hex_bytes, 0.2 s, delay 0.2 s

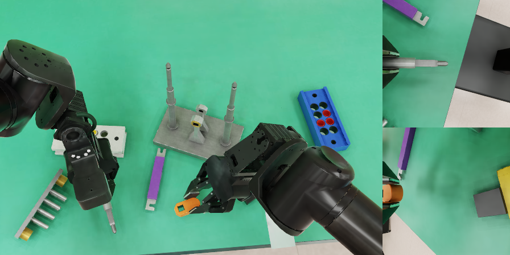R 8 771 252, -60 77 -21, 34 1 -94, 24. L -171 774 276, 9 97 -24, -94 0 -35, 15. Camera 831, 0 88 47, 100 0 0

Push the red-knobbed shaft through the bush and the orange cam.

7E87FA755A708F072BFFF84077E7D98A281656FFFF
